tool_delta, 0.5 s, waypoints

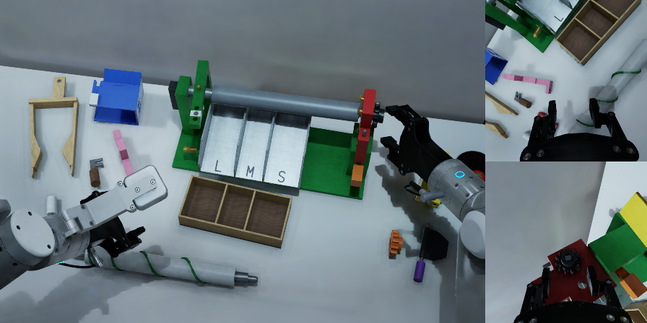R 224 896 560, -36 43 83, -4 88 -47, 46. L -164 908 420, 35 78 52, 52 30 -80, 42. Camera 1043, 0 87 49, 100 0 0

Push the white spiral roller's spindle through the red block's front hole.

R502501499500500500499 L491552528480469555499
